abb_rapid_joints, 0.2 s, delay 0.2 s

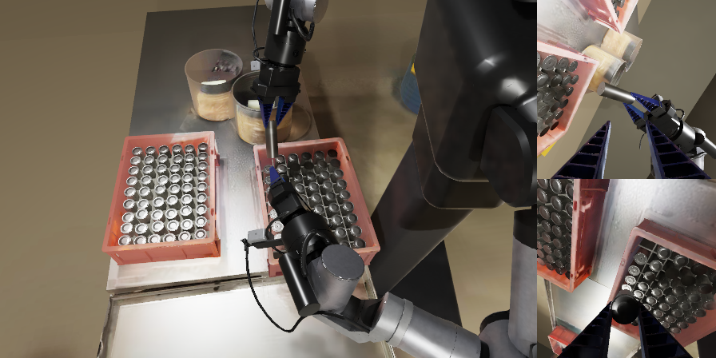R joints -63 -72 61 -119 -82 58 28, 351 -121 252, 18 32 -93, -80 -51 -33, 30. L joints 5 39 -13 -116 103 44 49, 320 51 268, 42 -87 -26, 50 -1 87, 44. Camera 296 468 860, 6 -57 -82, -99 -10 0
T_ROB_R: MoveAbsJ [-63.3,-72.0,60.7,-119.4,-81.6,58.3,27.6], vmax, fine, tool0;
T_ROB_R: g_MoveTo 30.1;
T_ROB_L: MoveAbsJ [4.8,39.1,-12.9,-115.5,103.4,43.7,49.5], vmax, fine, tool0;
T_ROB_L: g_MoveTo 43.8;

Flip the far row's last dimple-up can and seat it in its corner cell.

T_ROB_R: MoveAbsJ [-51.8,-77.5,55.4,-115.6,-99.7,45.0,13.5], vmax, fine, tool0;
T_ROB_R: g_MoveTo 0.0;
T_ROB_L: MoveAbsJ [3.9,37.9,-15.1,-115.8,100.9,42.1,48.1], vmax, fine, tool0;
T_ROB_L: g_MoveTo 44.7;
